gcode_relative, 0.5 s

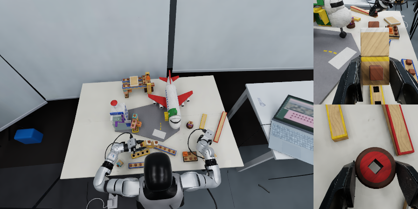R 282 -350 53, 53 -47 -71, -65 -76 1, 51. L 251 76 136, 15 -95 -26, -99 -15 -1, 31. Camera -83 6 1153, 52 -3 -85, -9 -100 -2

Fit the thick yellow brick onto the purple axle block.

T1 G91 G1 X25.1 Y20.7 Z18.2 A0.0 B-0.1 C18.1 S39.2
T2 G91 G1 X0.0 Y0.0 Z0.0 A0.0 B0.0 C0.0 S18.8
